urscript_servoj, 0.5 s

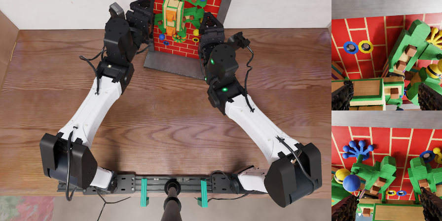R joints 26 85 63 25 20 85, 464 -103 366, 100 6 3, 4 -7 -100, 61. L joints -19 93 78 15 7 -88, 500 69 395, 91 -40 2, -4 -6 100, 61. Camera 0 21 873, 34 1 -94, 0 -100 -1
servoj([0.4483, 1.4884, 1.1013, 0.4350, 0.3552, 1.4900]) # right
rq_move(87) # right
servoj([-0.3329, 1.6215, 1.3677, 0.2686, 0.1179, -1.5276]) # left
rq_move(88) # left

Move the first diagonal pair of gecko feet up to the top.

servoj([0.4538, 1.5128, 1.2452, 0.3923, 0.3308, 1.4606]) # right
rq_move(86) # right
servoj([-0.3342, 1.6501, 1.1200, 0.4639, 0.1028, -1.5159]) # left
rq_move(85) # left
